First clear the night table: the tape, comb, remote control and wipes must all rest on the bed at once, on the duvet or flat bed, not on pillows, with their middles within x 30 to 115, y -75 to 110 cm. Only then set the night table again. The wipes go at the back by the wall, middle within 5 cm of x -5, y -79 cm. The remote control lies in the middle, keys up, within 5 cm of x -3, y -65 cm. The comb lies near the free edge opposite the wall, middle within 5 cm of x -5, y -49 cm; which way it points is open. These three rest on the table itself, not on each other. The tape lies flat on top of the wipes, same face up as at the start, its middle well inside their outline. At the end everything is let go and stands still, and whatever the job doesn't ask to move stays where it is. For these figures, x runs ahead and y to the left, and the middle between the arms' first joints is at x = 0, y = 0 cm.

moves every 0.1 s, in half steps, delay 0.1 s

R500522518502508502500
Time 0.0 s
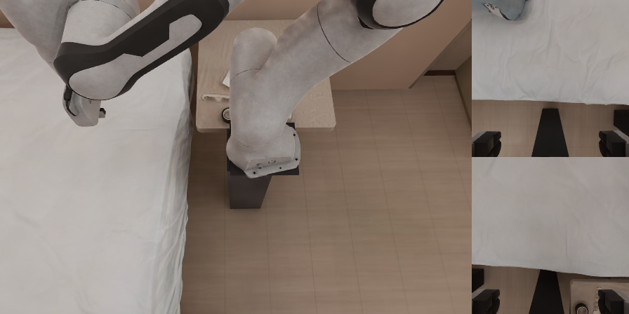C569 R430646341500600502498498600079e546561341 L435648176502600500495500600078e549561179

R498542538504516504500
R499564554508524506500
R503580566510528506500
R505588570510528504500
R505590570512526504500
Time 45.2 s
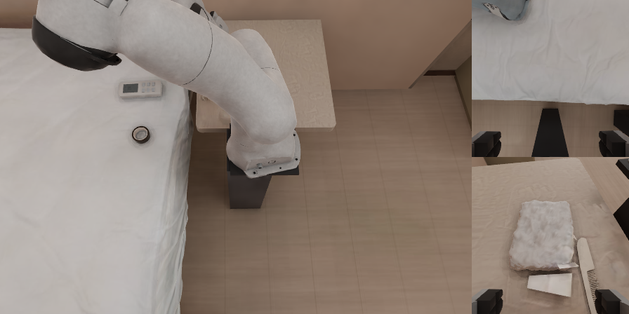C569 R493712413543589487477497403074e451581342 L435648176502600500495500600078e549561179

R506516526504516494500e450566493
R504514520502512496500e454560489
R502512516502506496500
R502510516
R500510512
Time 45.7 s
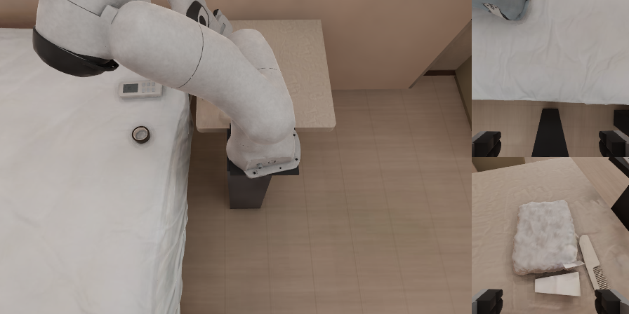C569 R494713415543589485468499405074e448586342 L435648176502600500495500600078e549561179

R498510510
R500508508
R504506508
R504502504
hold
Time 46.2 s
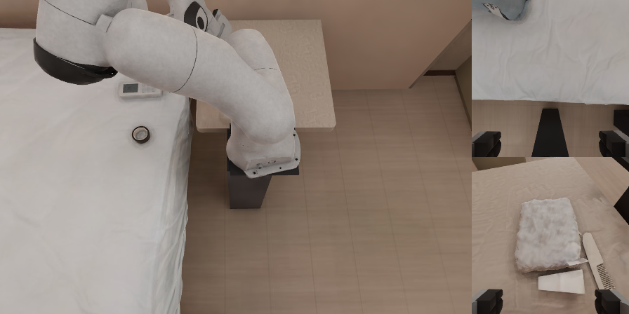C569 R494714417544589485469499405074e445589341 L435648176502600500495500600078e549561179

hold
hold
hold
hold
hold
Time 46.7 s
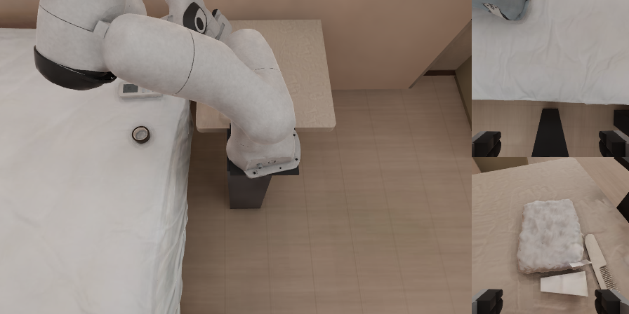C569 R494714417545588486470500405074e444591342 L435648176502600500495500600078e549561179

hold
R498528498504500516495
R494558496510498530495
R498584496512494540491
R504592494512494542491
R514578494508498536495
R516560500506500530493
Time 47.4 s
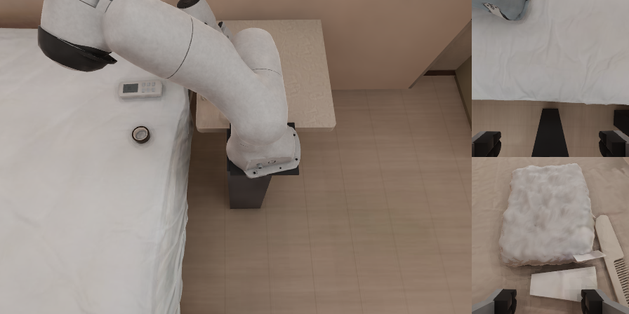C569 R496727415531595492473501404054e444593353 L435648176502600500495500600078e549561179

R524530506506500522491
R532510504506498514493
R544496500506492508506
R554492495504488504500
R564492489502484502500
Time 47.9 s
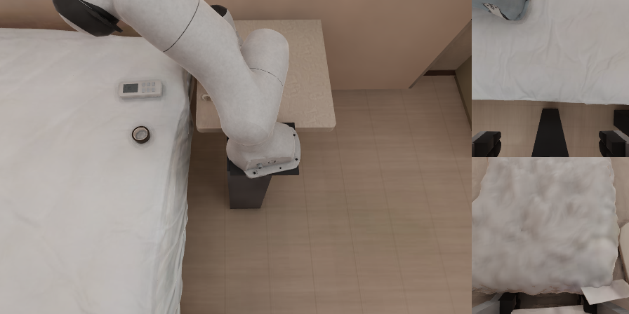C569 R504734413520598494475499403045e448594370 L435648176502600500495500600078e549561179

R574492485502484500500
R580494487502484498500e522504544
R586494491502484496500e516514544
R588496495500484496500
R590498497500484496500
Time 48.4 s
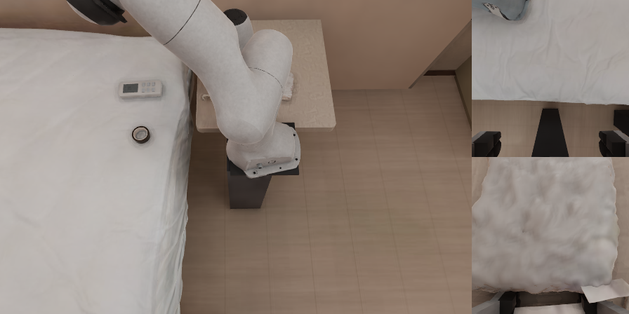C569 R516733410519598497485500401045e451595376 L435648176502600500495500600078e549561179

R588500499500484498500
R588502497500484498500
R590502497500484498500
R590504497498486498500
R592504501498488498500
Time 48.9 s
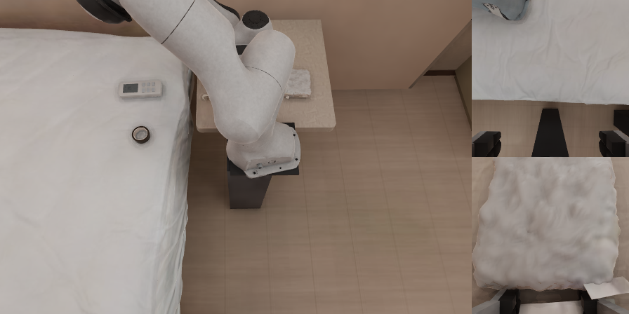C569 R531733410520598500496501400045e451600382 L435648176502600500495500600078e549561179

R592504503498492498500
R592504509
R590506513
R590508517500498500500
R590508519
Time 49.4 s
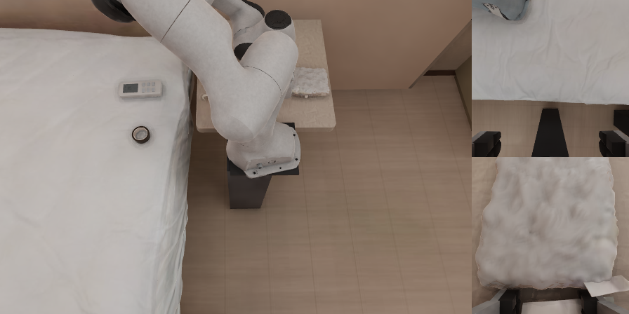C569 R546732410520598501501500400045e453607389 L435648176503600500495500600078e549561179

R582508517
R574508513
R548480509498492500500
R526450504496486502500
R518432500498472506500e518438486
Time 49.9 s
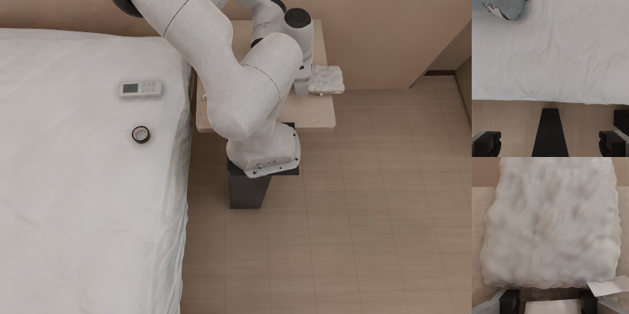C569 R559731412520598503504502400045e458612397 L435648176503600500495500600078e549561179

R512424492498462512500e522422482
R510438480498454518500
R510456474498452522500
R514472472498452524500
R520482472498450522500
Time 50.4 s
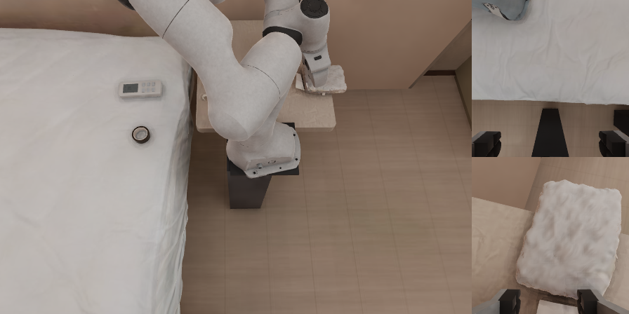C569 R564721414516598509531504405045e460607397 L435648176503600500495500600078e549561179

R526486474498450522500
R530488476498450522500
R530488476498452522500
R532488482498450522500e590458537
R532488486498450522500e592460537
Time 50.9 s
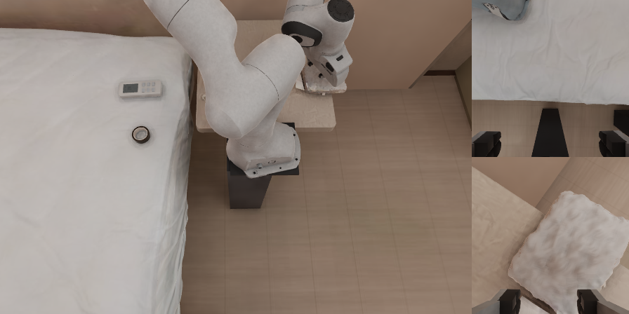C569 R570718411502599512561508421045e468605402 L435648176503600500495500600078e549561179

R532486488500450522500
R532486490500450522500
R532484488502450522500
R532484488502450522500
R532484486502450522500
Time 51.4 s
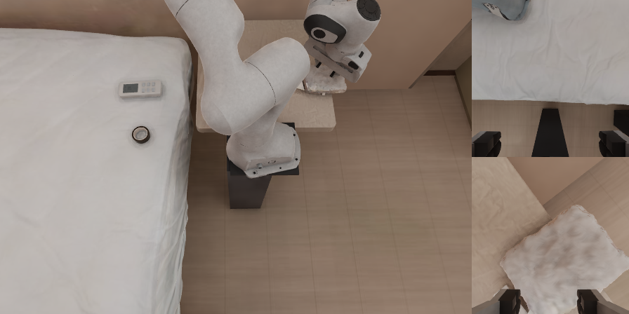C569 R577716410489599511583515446045e480604409 L435648176503600500495500600078e549561179

R534484486500450522500
R534484486500450522500
R534484486500452522500e592464511
R532484488500458520500e584466505
R526486488500466518500
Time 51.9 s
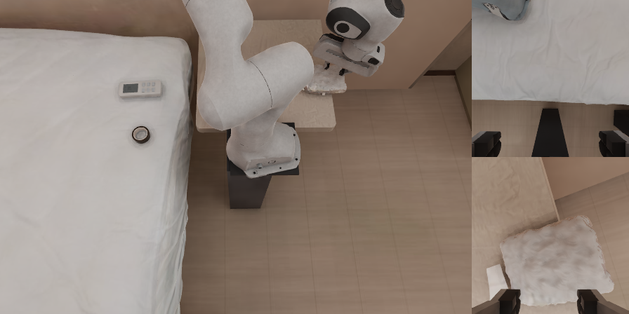C569 R583714408477597506594524476045e491604413 L435648176503600500495500600078e549561179

R516488492500478514500
R510488490500480512500
R508490488498480512500
R510490488498476514500
R516488486498476514500
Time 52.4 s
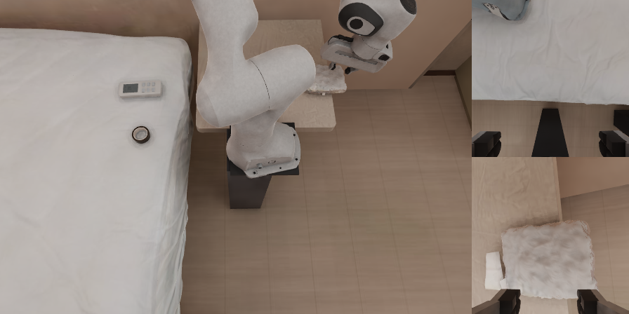C569 R587713408472596502596528493045e498603414 L435648176503600500495500600078e549561179

R514490488498482512500
R512492488498490510500
R504494488498496508500
R500494488498498508500
R498494488496500508500
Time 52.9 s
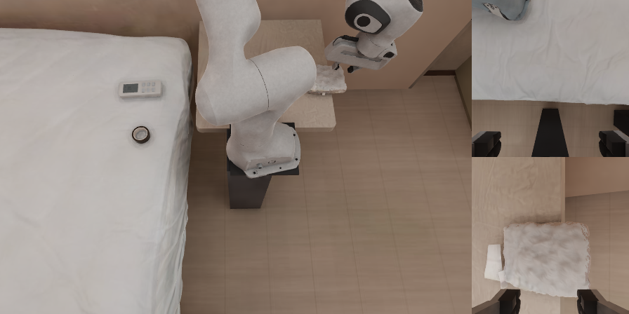C569 R589713408469595500595531502045e501603415 L435648176503600500495500600078e549561179

R498494488496500508500
R500494490498502506500
R500494496
R500496498
hold
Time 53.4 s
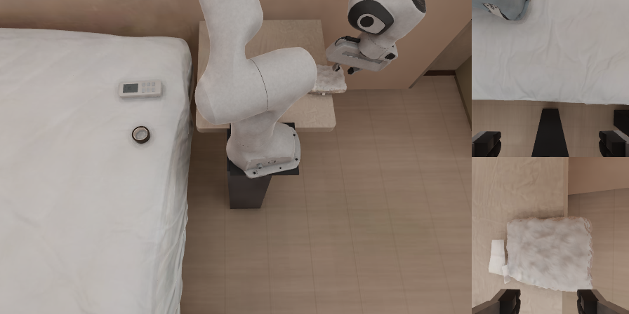C569 R589712406466594499594534503045e504601414 L435648176503600500495500600078e549561179

hold
hold
R500504498
R502504498
hold
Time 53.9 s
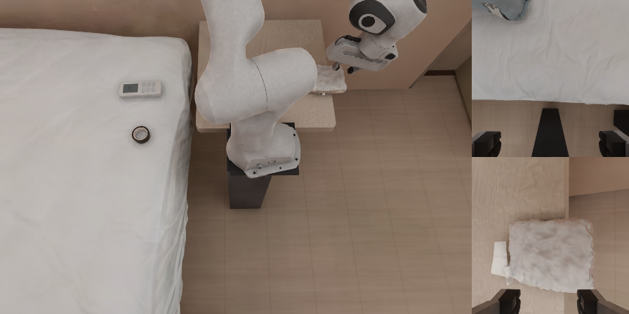C569 R588712407465594500594535502045e505600414 L435648176503600500495500600078e549561179

hold
hold
R510510504498500514532
R522520508498500530532
R534530514499502546520
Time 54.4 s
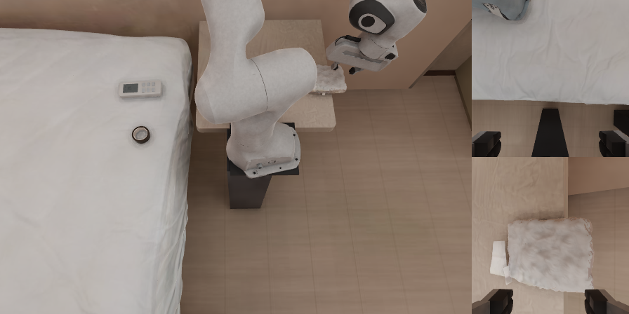C569 R588712407464593499593536502067e507600414 L435648176503600500495500600078e549561179

R548536517501504554500
R558540513501504556500
R558542511499502556500
R552550511497500556500
R544556512495500558500e650602484
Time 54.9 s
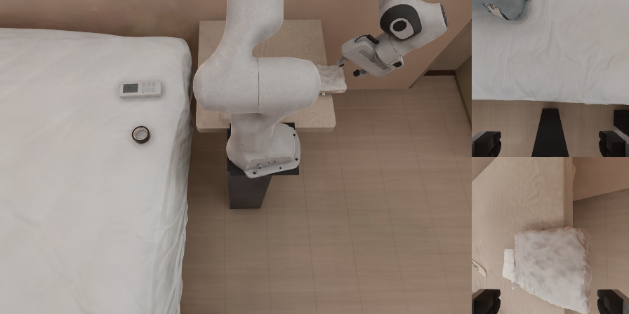C569 R595716410437578502578563501078e530605414 L435648176503600500495500600078e549561179

R530570508495498556500e640612476
R522580504495496556500
R514564498498496542500
R510556496498496534500
R504548494498496528500
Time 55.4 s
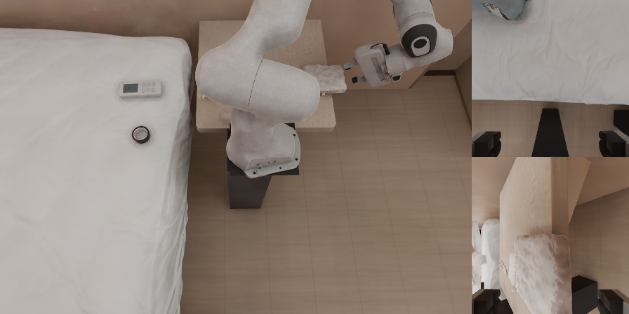C569 R599726412417556502556583499078e552619410 L435648176503600500495500600078e549561179

R490532498500496520500
R480520498500496514500
R482510498500498510500
R480502496500498508500
R478500494500498508500
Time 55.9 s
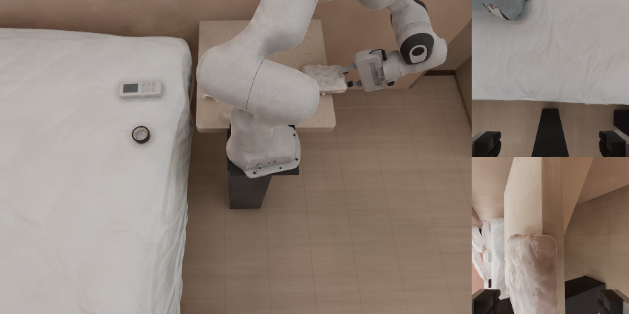C569 R598731413413550500550587499078e556625409 L435648176503600500495500600078e549561179

R474500494500500508500
R470502492502500508500
R468502490502500506500
R466500490502502506500
R470500490
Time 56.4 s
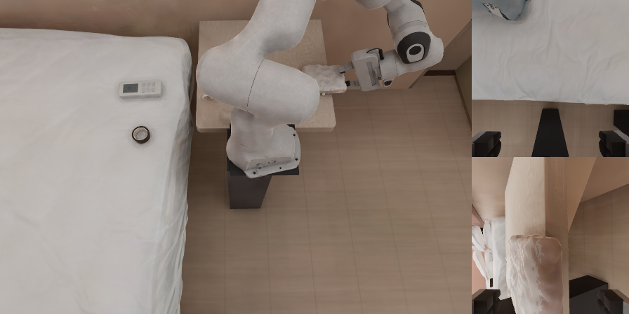C569 R595731413413549499549587499078e555625410 L435648176503600500495500600078e549561179

R476498490
R484496492504502504500
R488496492506502502500
R490496494506502502500
R490496494506502502500
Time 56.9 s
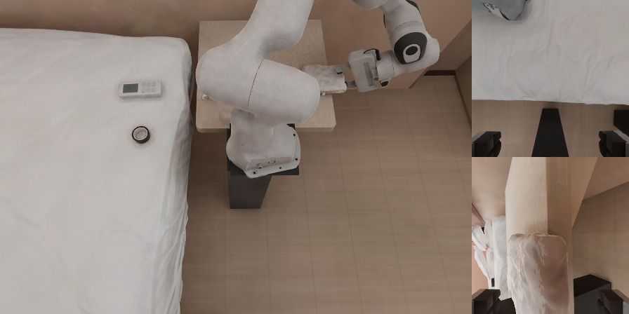C569 R593731413412548498548588498078e554625410 L435648176503600500495500600078e549561179

R492496494506502502500
R494494498506502502500
R496494500
R498494504
R500496506
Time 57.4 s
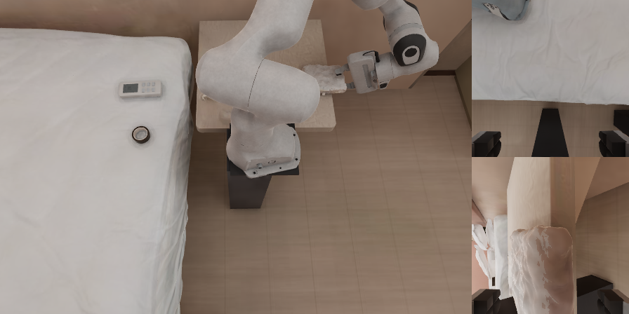C569 R592731411412547499547588499078e553625411 L435648176503600500495500600078e549561179

R500500506
hold
hold
hold
hold
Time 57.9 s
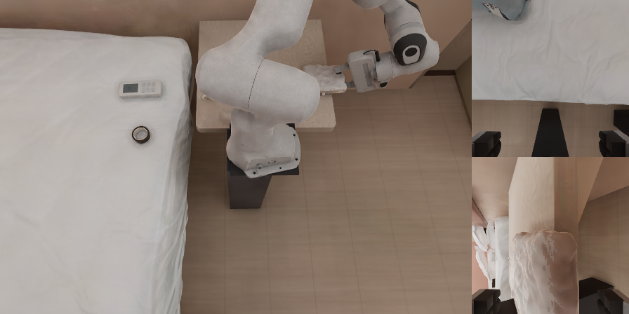C569 R592730412412547500547588500078e553624411 L435648176503600500495500600078e549561179

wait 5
R502500498500500502493
R504498498500500506493
R504496498500500508486
R508494498500500512486
R512494498500500512486
R516494498498498514486
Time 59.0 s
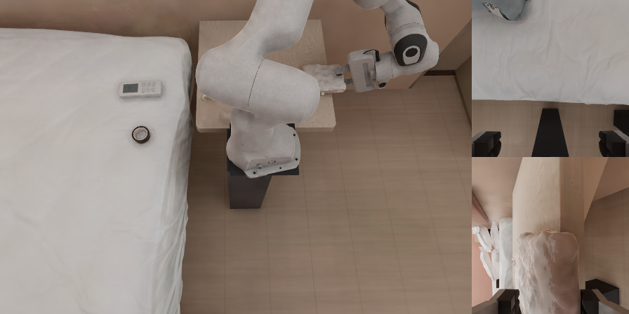C569 R591729412410544502544590500049e554625410 L435648176503600500495500600078e549561179

R516498498498496512486
R516500498498496512486
R514502498496494512486
R512502498496494510493
R512504496494494508486
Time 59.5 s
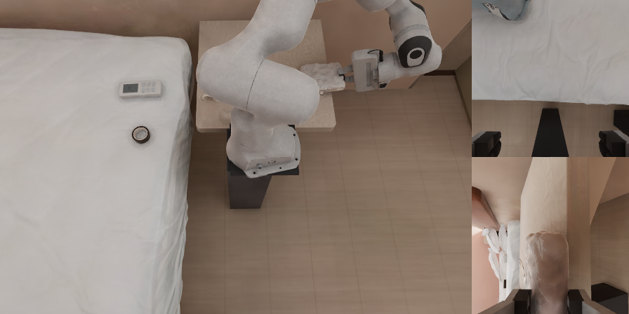C569 R591727412408539504539592501026e556626409 L435648176503600500495500600078e549561179

R510504496494494506493
R506474496494494504493
R500444496494494504493
R482424498494496500490
R466410500496496496490
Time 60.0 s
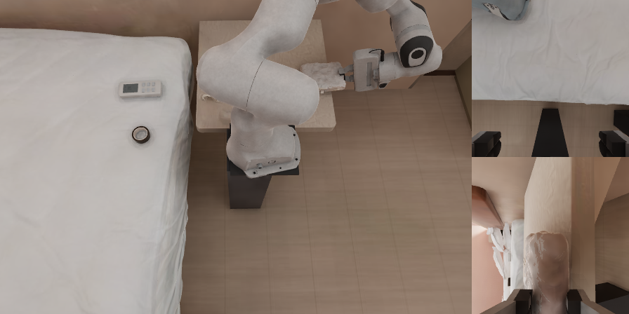C569 R591725412407536502536593501025e556625409 L435648176503600500495500600078e549561179

R436416503500498492490
R412426503502498490490e420382511
R394440501504498490490e414380507
R388452495506498488490
R388456491506498488490
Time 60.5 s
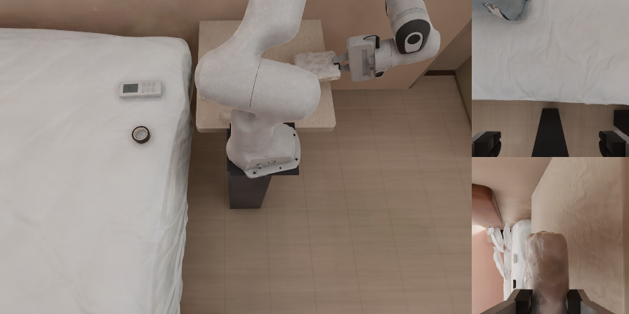C569 R582714415408539502539592501025e546614411 L435648176503600500495500600078e549561179

R390458489508498488490
R394458491510498490490
R394460495510500490490
R396464501512502492490
R396470505512504492490e438404459
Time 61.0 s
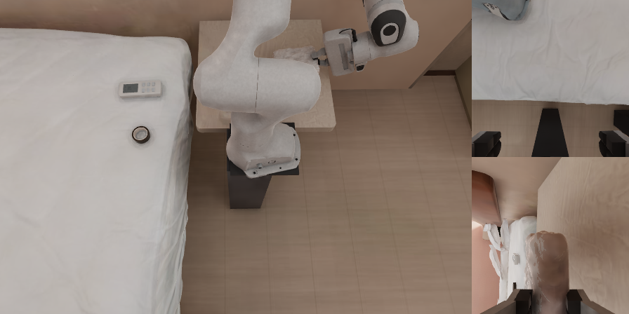C569 R563709415409542501542591505025e532600411 L435648176503600500495500600078e549561179

R394474507512504494490e445410455
R394476509512504494490
R392478513510504496490
R392480515508504498490
R392480515506504498490
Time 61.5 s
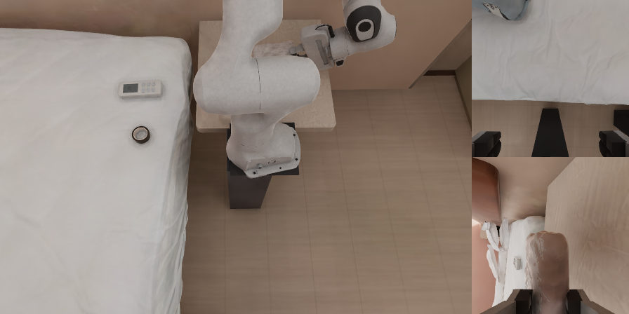C569 R546705417410543502543590509025e521589407 L435648176503600500495500600078e549561179

R392482515504506498490
R392480513500506496490
R392480513498506496490
R392478511498504496490
R392476509496504498490e477430428
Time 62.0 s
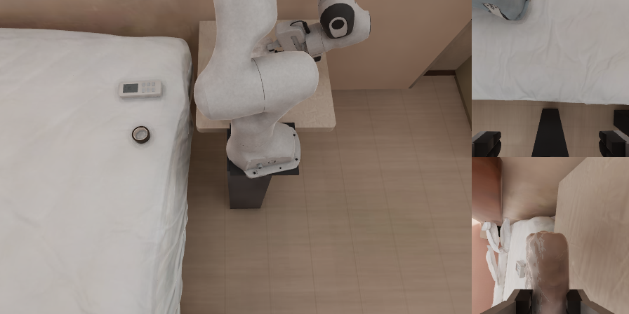C569 R527704420410543503543589511025e512581402 L435648176503600500495500600078e549561179

R392476507494504496490e483430426
R392476505494506496490
R392474503492506494490
R392474501492506494490
R392474499490504492490
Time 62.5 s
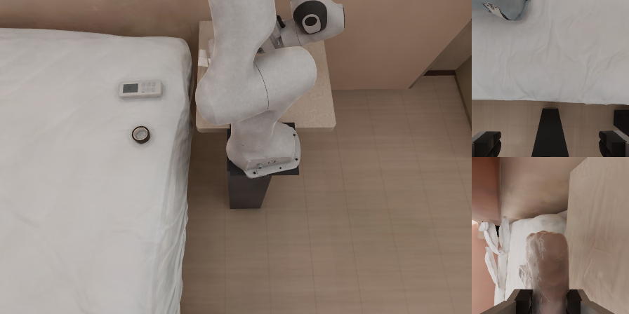C569 R509702421411545501545589508025e505573393 L435648176503600500495500600078e549561179

R392476497490504492490
R392476497492504490490
R392476495492504488490
R394476495492504486490
R394476495494504486490
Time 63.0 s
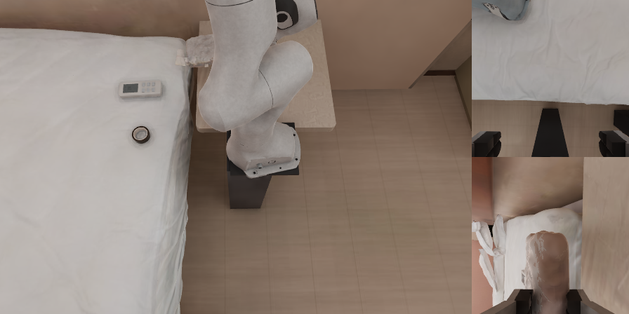C569 R491700422413550498550587503025e501566382 L435648176503600500495500600078e549561179

R396476495496504484490
R396478495496504484490
R398482495498504484490
R398484497500504484490
R400488497500502482490
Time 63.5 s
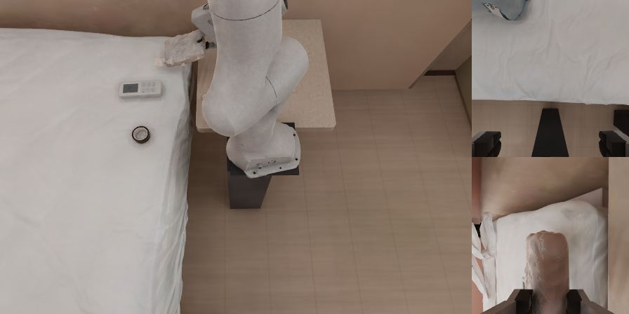C569 R472698422419558497558581500024e498562373 L435648176503600500495500600078e549561179

R402490499500502482490
R404490503502502484490
R410490509504504486490
R430492509504504490490
R444498509502504492490
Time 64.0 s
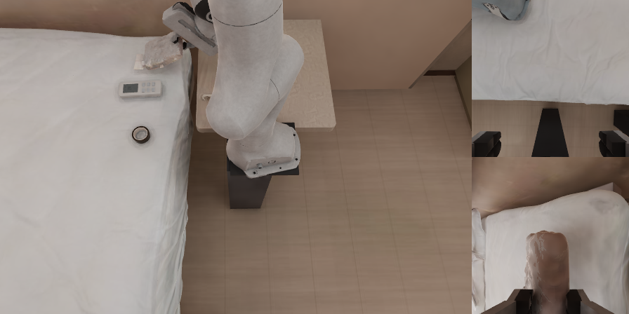C569 R454698422424565496565576501024e494561368 L435648176503600500495500600078e549561179

R456506510502504492490
R462512512502504492490
R466518510502502492490
R472520510500502492490
R478524510500502492490
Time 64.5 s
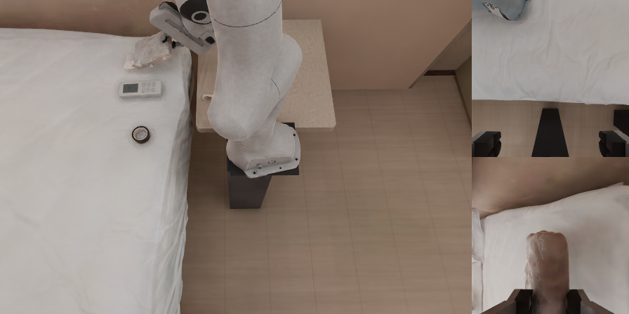C569 R447698422425566498566575502024e491561367 L435648176503600500495500600078e549561179

R482524510500502492490
R482526510500502494490
R482524508500502494490
R482524508
R482524508
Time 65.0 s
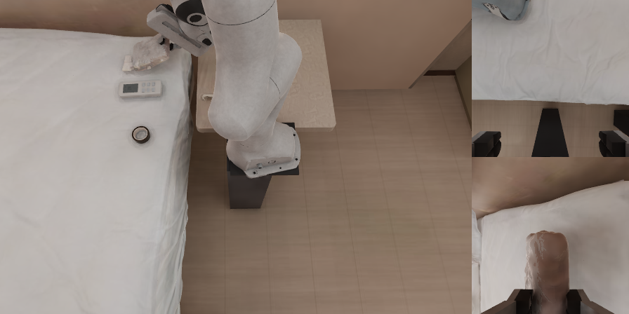C569 R444701422426567497567574501024e488563368 L435648176503600500495500600078e549561179

R486520508
R488516506
R490512506
R490508506
R490506506
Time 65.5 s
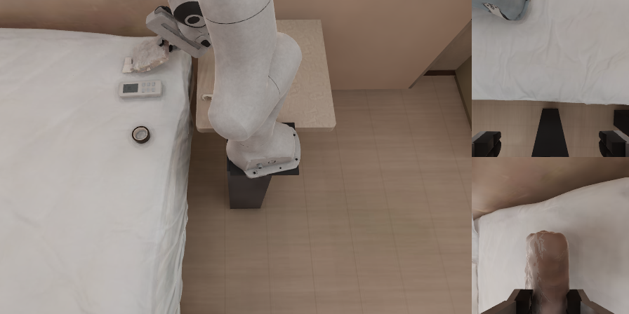C569 R444702423426568497568574500024e485564369 L435648176503600500495500600078e549561179

R490506506
R492508504
R496508504
R500506502
R502504502
